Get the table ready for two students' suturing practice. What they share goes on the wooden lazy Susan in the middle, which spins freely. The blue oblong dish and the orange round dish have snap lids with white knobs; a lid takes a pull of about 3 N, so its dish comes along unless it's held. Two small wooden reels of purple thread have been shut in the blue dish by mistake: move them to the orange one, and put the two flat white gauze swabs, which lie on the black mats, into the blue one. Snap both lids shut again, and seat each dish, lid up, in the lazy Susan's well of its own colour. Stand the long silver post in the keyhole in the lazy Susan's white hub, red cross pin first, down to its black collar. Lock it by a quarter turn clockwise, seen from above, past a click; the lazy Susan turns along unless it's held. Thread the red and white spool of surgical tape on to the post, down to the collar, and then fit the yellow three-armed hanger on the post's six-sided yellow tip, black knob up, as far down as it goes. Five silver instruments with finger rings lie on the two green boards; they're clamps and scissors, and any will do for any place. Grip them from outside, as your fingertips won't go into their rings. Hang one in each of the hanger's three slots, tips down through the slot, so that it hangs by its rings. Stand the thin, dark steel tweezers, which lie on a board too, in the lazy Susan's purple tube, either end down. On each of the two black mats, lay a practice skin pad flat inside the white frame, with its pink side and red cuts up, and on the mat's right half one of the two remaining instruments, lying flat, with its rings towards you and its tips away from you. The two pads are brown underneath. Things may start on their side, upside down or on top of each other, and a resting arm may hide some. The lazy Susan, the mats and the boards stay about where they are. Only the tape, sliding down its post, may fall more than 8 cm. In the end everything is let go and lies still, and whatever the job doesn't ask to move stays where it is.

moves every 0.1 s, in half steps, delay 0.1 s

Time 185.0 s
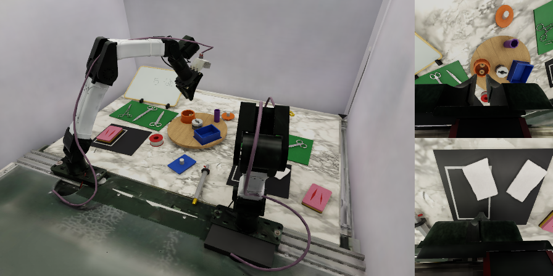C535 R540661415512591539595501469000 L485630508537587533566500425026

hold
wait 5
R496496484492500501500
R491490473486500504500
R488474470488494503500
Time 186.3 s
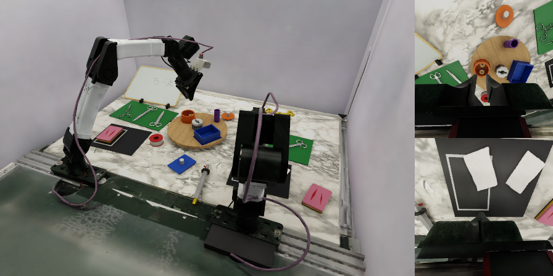C535 R539656411510593536596500473000 L485630508537587533566500425026

R516456528484456502540
R528466542480456504540
R533470553480458504535
R525474544488468503531
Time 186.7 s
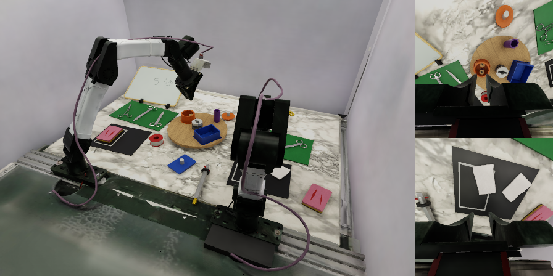C535 R542650416503595530600500491047 L485630508537587533566500425026

R521480545494474502519
R517488541496480502500
R515494537494484502500
R515502537499488503500
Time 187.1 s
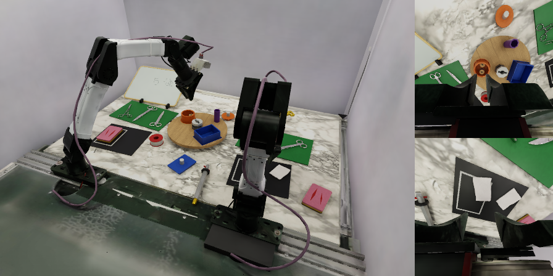C535 R546648423499597526600500504072 L485630508537587533566500425026

R512506530501492502500
R511506526
R507506523
R504504520505500502500
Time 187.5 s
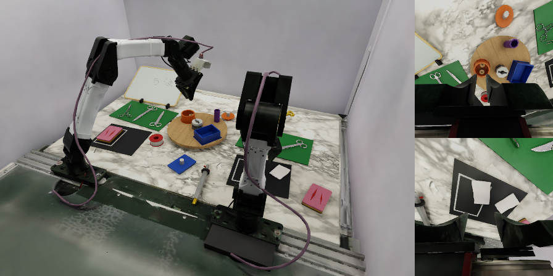C535 R547650424497597523600501508072 L485630508537587533566500425026

R502504514503500503500
R499510507
R500510504
R500506504
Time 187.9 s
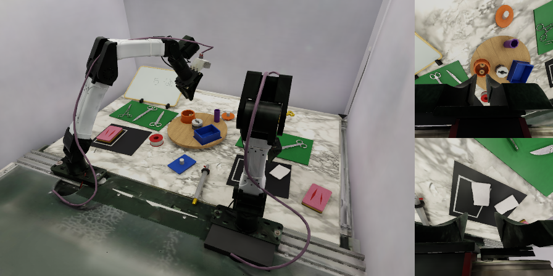C535 R547651425497597524600500509072 L485630508537587533566500425026

R500502504
R500502504
R500502504
R500502504
R500502504
R500502504
R502500504
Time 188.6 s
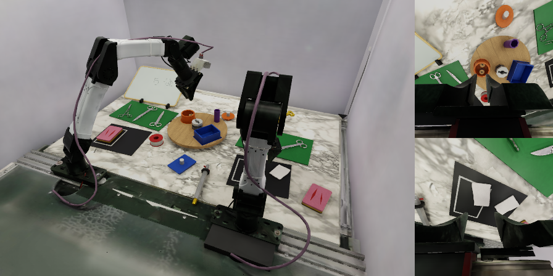C535 R547651425497597524600501509072 L485630508537587533566500425026

R502498506
R502496506
R502496506
R502496506
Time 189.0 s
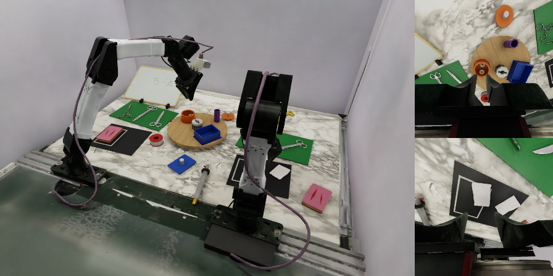C535 R547652425496597523600502508072 L485630508537587533566500425026

R502496506
R502496506
R502496504
hold
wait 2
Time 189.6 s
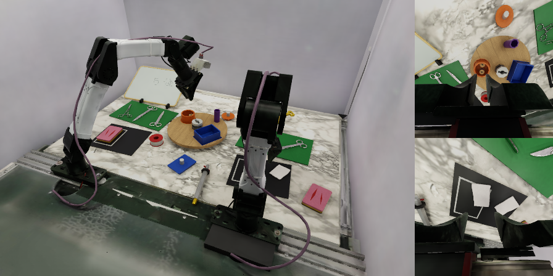C535 R547651426496597524600502508072 L485630508537587533566500425026

R501508508503500497500
R502516516
R502526521505500496500
R500536520
R498540512
R496546502
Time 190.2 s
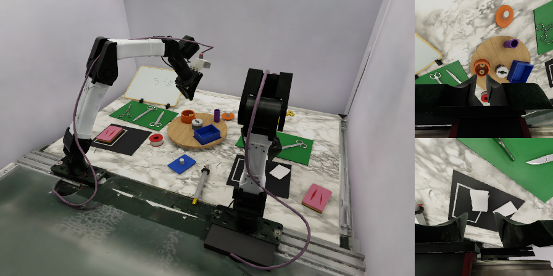C535 R548653430497596527600501508072 L485630508537587533566500425026

R492546492
R493542488494500500500
R491536489493500499500
R490534487493500499500
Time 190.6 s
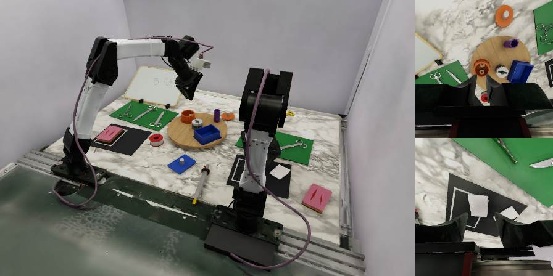C535 R548658431497596527600501509072 L485630508537587533566500425026

R490530482493500499500
R489528479493502499500
R492520482494502500500
R493512483
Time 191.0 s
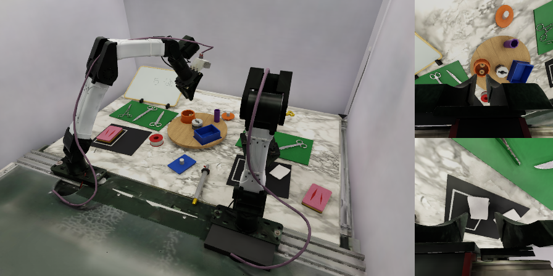C535 R548660431497596527600501509072 L485630508537587533566500425026

R493512483
R493510483
R493510483
R493510483
R493510483
R493510483
R493510483
R494510485
R495508489
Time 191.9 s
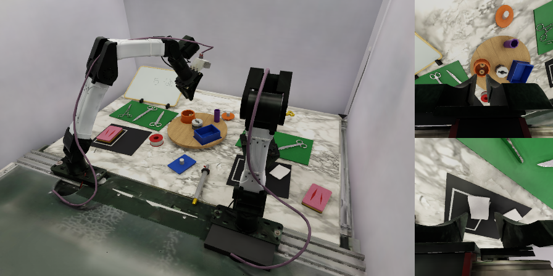C535 R548661430496597525600502509072 L485630508537587533566500425026

R498504494
hold
hold
hold
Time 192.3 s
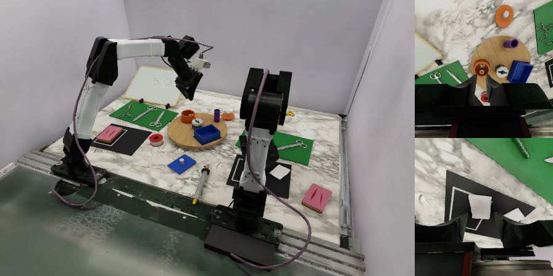C535 R547662429496597524600502508072 L485630508537587533566500425026

R502500499500500500460
R500500500500500500460
R500500500500500500460
R500500500500500500460
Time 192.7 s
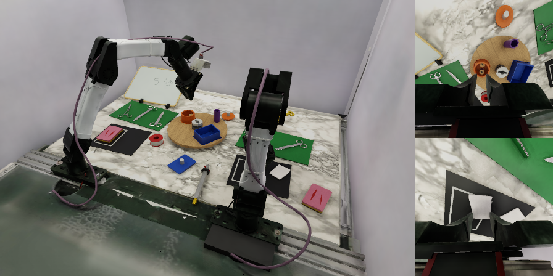C535 R547662429496597524600502508045 L485630508537587533566500425026

R500500500500500500460
R500500500500500500460
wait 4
R496490486494502502490 L484494509498496501500
R493480473488504503490 L466488518498492501500
R489462474486514504490 L449484539498486501500
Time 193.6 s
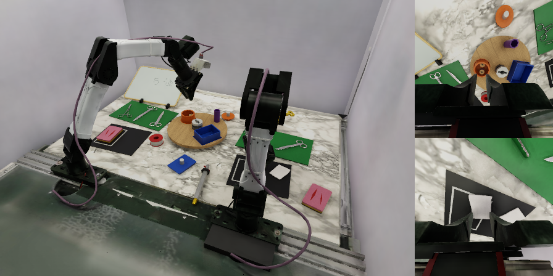C535 R547662429496597524600502508045 L485630508537587533566500425026

R489444479488522503490 L433480558498480501500
R490436491492524501490 L438478558500482500500
R482424518496530500490 L452474550501484497500
R469418535496536500490 L469480539501490497500
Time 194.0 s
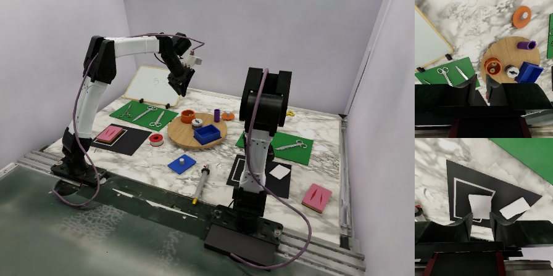C535 R545657425496599517600504499045 L475629517532588536574500432026

R471432534496532500490 L481488523499494498500
R461442536494536500490 L496490510
R457454533488542503490 L503496503500500500500
R456456534488540503490 L506500498
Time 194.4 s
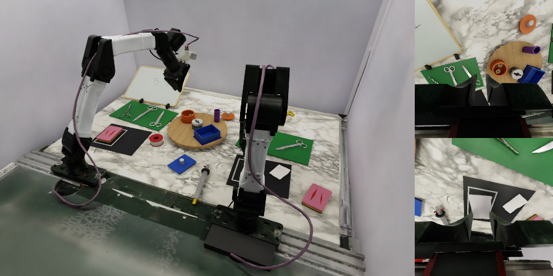C535 R540648431499599517599504486045 L471626521532587538576500435026

R449452545490544502490 L504502500
R449452545490550502490
R457460537489546500490
R452464540490548502490
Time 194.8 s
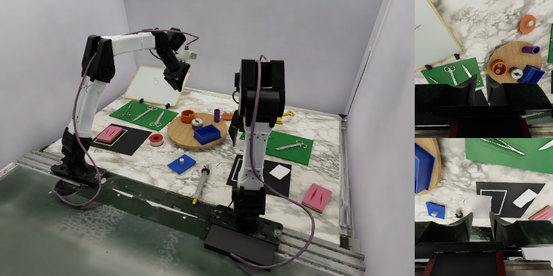C535 R531642439500599512595504469045 L471626521532587538576500435026

R450464540487550501490 L503504501
R458468535489542500490 L503508501
R452470542489544500490 L500510500
R450472540489548500490 L500510500
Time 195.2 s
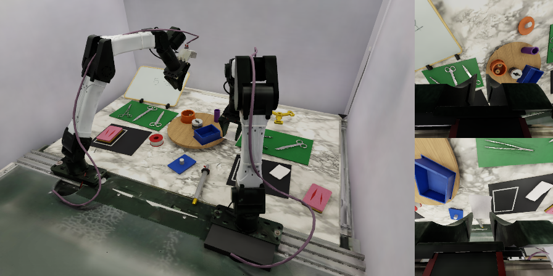C535 R523639447500600509587504451045 L472625522532586539576500435026

R459474532489542500490 L499506498
R451478538489544500490
R448480537488546503490
R456480534488542503490
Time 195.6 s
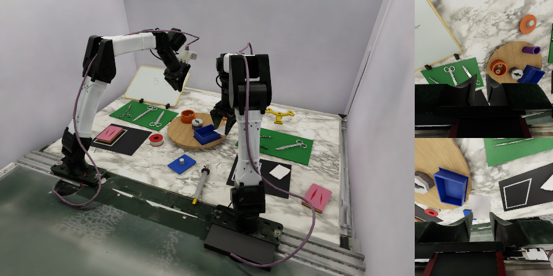C535 R515637454500600505576503435045 L472626522532587538576500435026

R450488540491540504490
R448492541492538506490
R450492542493534505490
R452500542496526506490
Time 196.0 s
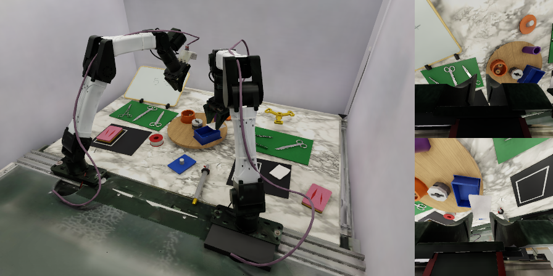C535 R507636462500600502563502423045 L472626522532587538576500435026

R461506531496520506490
R468506528498516505490
R474502522498512505490
R481506512497510503490
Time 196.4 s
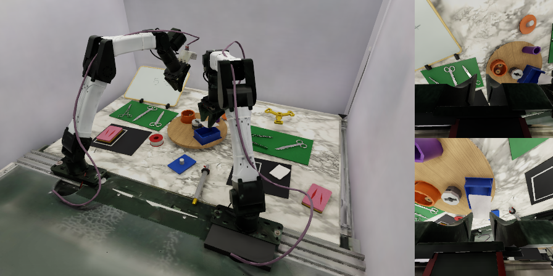C535 R502639469499600502556503417045 L472626522532587538576500435026

R486506504497506503490
R491510499497504503490
R491512499
R491512499
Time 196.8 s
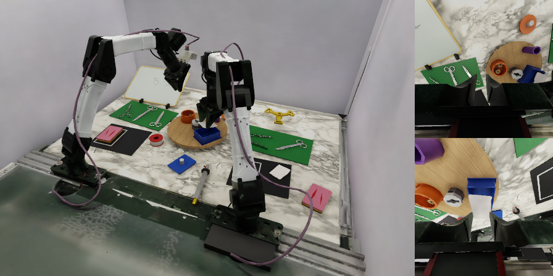C535 R500641470498600502553502416045 L472626522532587538576500435026

R492512497
R494512496496500502490
R498506494 L503496501
R500498496 L503496501
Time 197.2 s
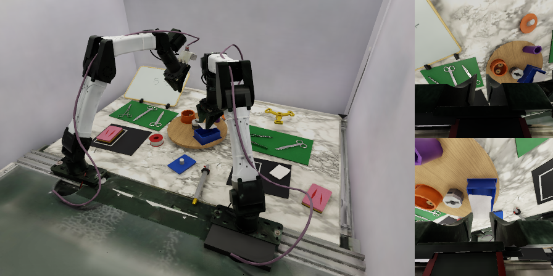C535 R500642470498600502553502415045 L472627521531587538576500435026

R500498496 L501496502
R500498496 L501496502
R500498496 L501496502
R501498497 L500496500
R501498497 L500496500
R500498496 L500496500
R501496497 L500496500
R500494500
R501492502
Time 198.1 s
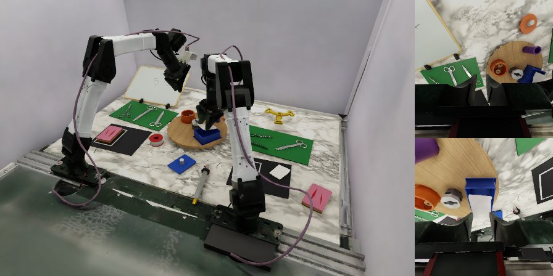C535 R500642469498600500553501415045 L472627521531587538576500435026

R501494502
hold
hold
hold
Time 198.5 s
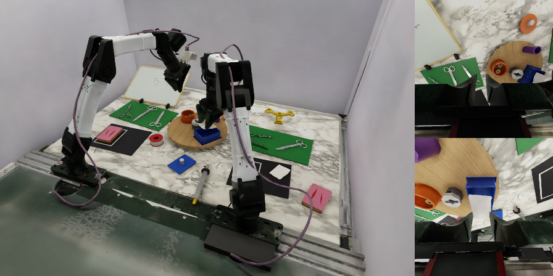C535 R500642469497600500553501415045 L472627521531587538576500435026

hold
R498510505504500500490
R497518508506502500490
R497522508508502499490
R498522505506502500490
R500516504
R502512504504502500490
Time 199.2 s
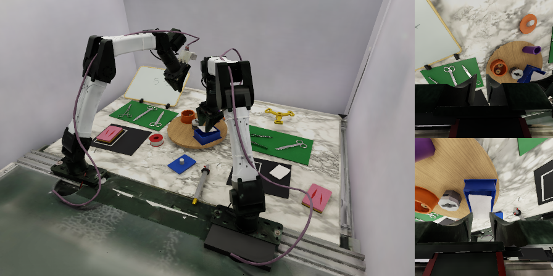C535 R500645469498600499553501415045 L472627521531587538576500435026

R503512501
R502508499504502498490
R502506499
R502500499502502499490
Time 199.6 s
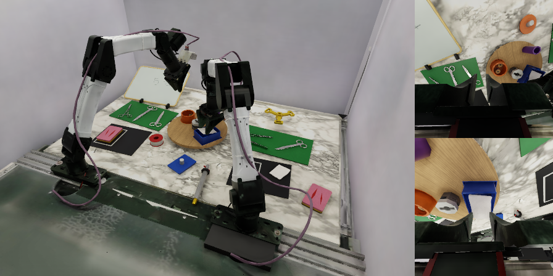C535 R500647468498600499553500415045 L472626521532587538576500435026

R502498504
R502498504
R502498504504502498514
R502498504504502498514
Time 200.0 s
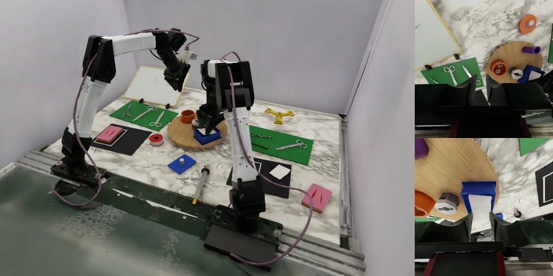C535 R500648468498600499553500415045 L472626521532587538576500435026

R502498504504502498513
R502498504
hold
hold
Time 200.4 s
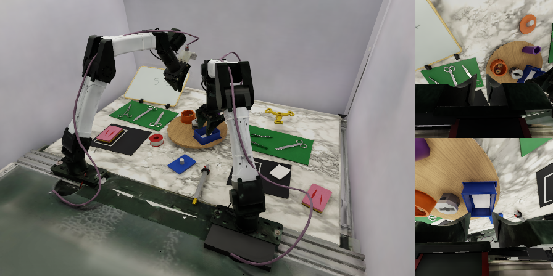C535 R500648469498600499553500415057 L472626521532587538576500435026

R502496499
R503494501
R503492501
R503490501
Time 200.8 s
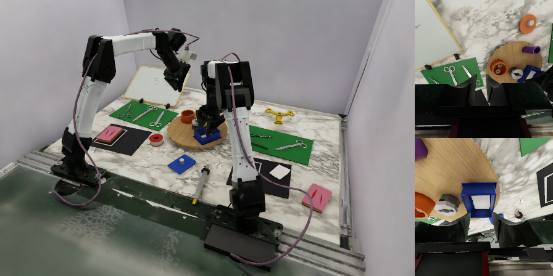C535 R500649468498600499552500415057 L472626521532587538576500435026

R501490502
R500492500
R500494500
hold
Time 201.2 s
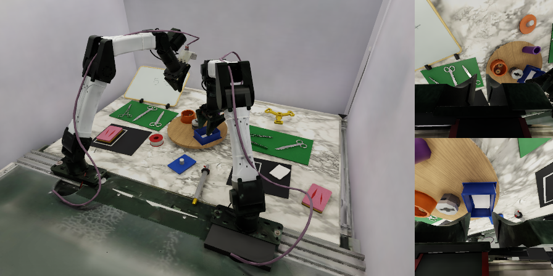C535 R500648469498600500552501415057 L472626521532587538576500435026

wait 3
R501492491496498500500
R505482485493498499500
R515464494500496496500
R525446507508494494500
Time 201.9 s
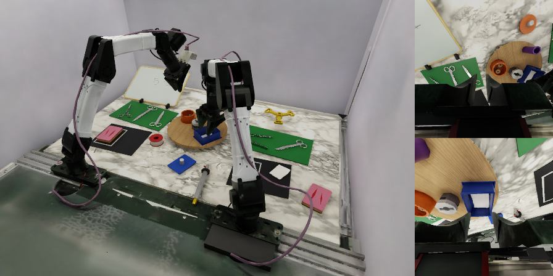C535 R500647468499600499552500415057 L472626521532587538576500435026

R545442505518490490500
R564444493525486487500
R578460470522484484515
R591480458517486484515
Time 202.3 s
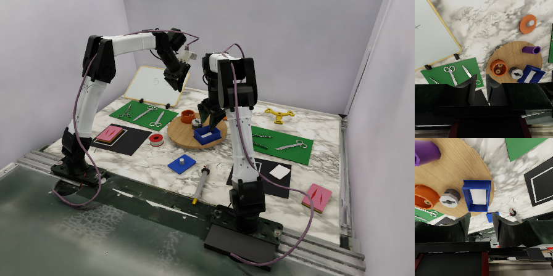C535 R504640466502600506555504417059 L472626521532587538576500435026

R590496460515486483512
R568508476510488487500
R565510475510488487500
R566510472512486486500
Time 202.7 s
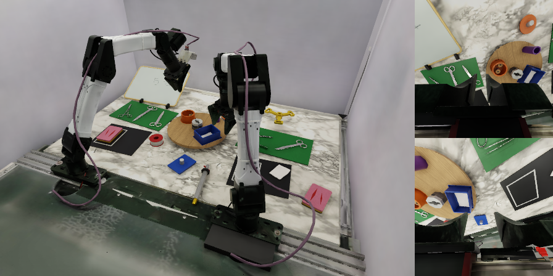C535 R516637457508599511558504419072 L472626521532587538576500435026

R576512460511486485500
R568504470510488487500
R570502475512488486500
R571510473511486485500
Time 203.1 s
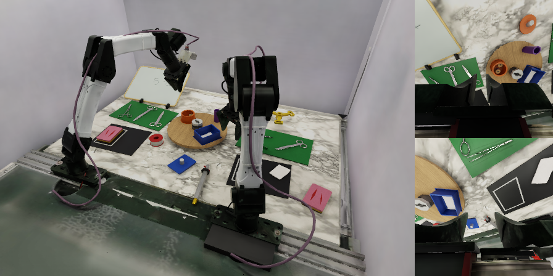C535 R525637449513598515561504421072 L472626521532587538576500435026

R578518459508486484500
R567514468509486485500
R567510474511486485500
R571512473511484485500
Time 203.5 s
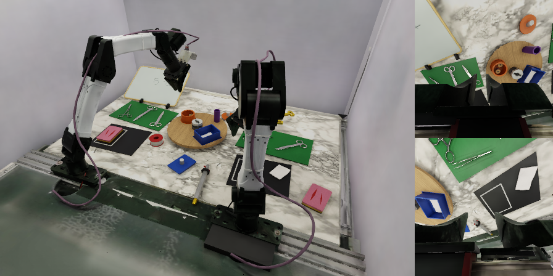C535 R535638441517597519564503423072 L472626521532587538576500435026

R580518462510484483500
R567514474509486485500
R566514477512486486500
R568516476512486486500
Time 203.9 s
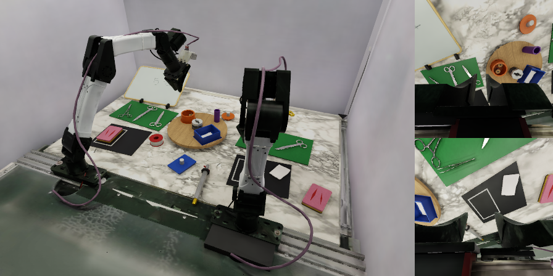C535 R544639434522595524567503426072 L472626521532587538576500435026

R578524463512488486500
R559518475509490490500
R551520483510492492500
R545526488510492494500
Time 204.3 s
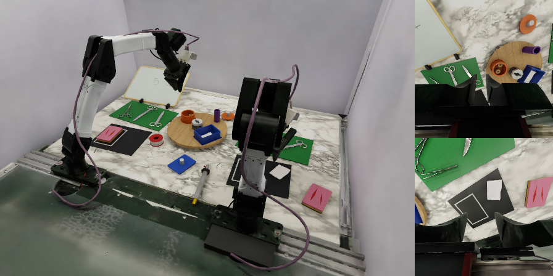C535 R554642426528592527567502426072 L472626521532587538576500435026

R548534480508496494500
R541526485507496497500
R529524501506494498500
R518526508504492500500
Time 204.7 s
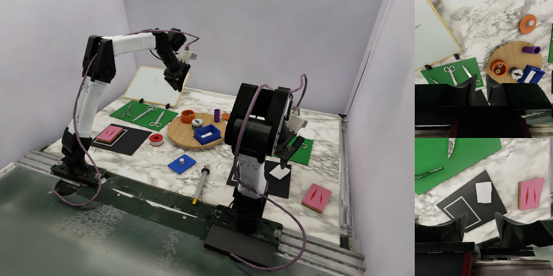C535 R560645420531591528566501425072 L472626521532587538576500435026

R513532505501494502500
R512532502
R510528504
R507528506500496504500
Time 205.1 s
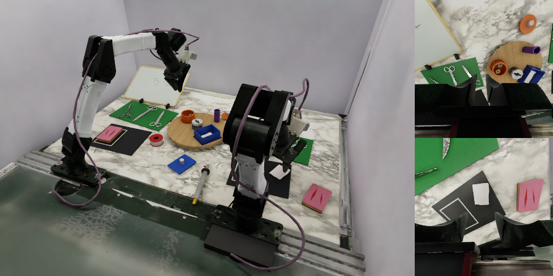C535 R562648419532591528566500425072 L472626521532587538576500435026

R502530506498496505500
R501528508498496505500
R502522510500496504500
R503512512
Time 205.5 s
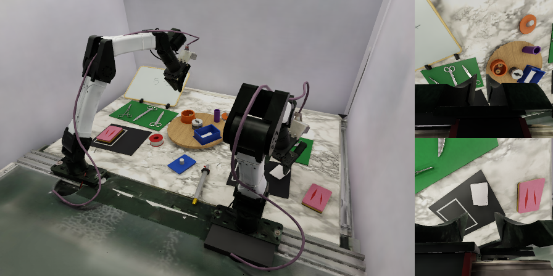C535 R562650418531591527566500425072 L472626521532587538576500435026

R503508512
R503510512
R503510512
R503510512
R503510512
R503510512
R503508512
R504506509
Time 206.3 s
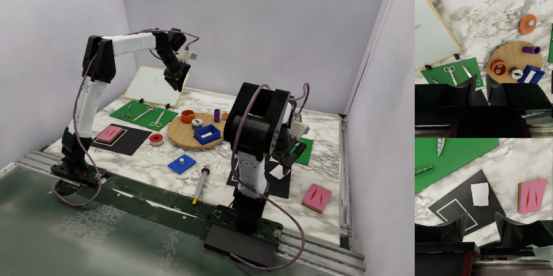C535 R562651418530591527566500425072 L472626521532587538576500435026

R503502507
R502498506
R502496504
hold
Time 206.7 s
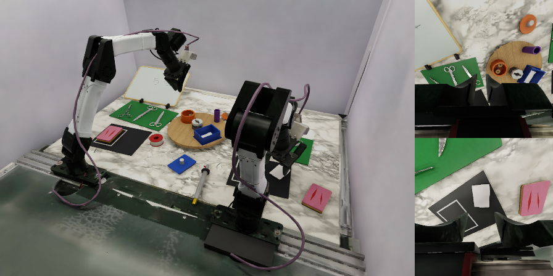C535 R562652419529591528567501426072 L472626521532587538576500435026

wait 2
R506504508503498497500
R510508518506494498500
R516518522507492495500
R517528519506492498500
R514538512504494498500
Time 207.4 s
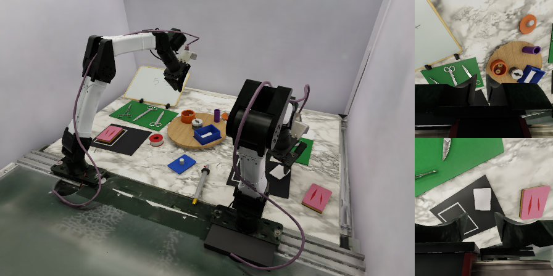C535 R564653422530590531569502427072 L472626521532587538576500435026

R508542503
R504540498498496501500
R503534497
R503528497498498501500
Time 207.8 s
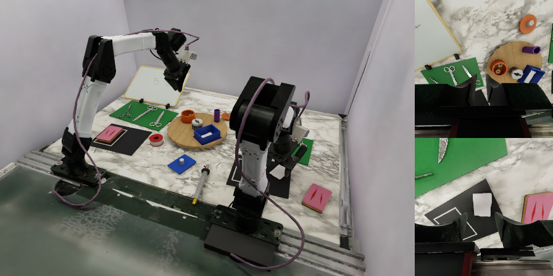C535 R565658423529590531570502429072 L472626521532587538576500435026

R499528492496500502500
R496526491
R495524489495500504500
R495516489
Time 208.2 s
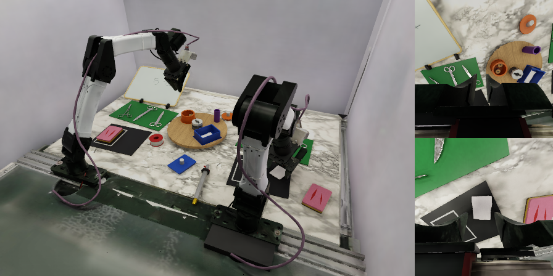C535 R566660423529591531570502429072 L472626521532587538576500435026

R497506493498500501500
R495504493
R496502495
R496502495
R496502495
R496502495
R496502495
R496502495
R496502495
R496502495
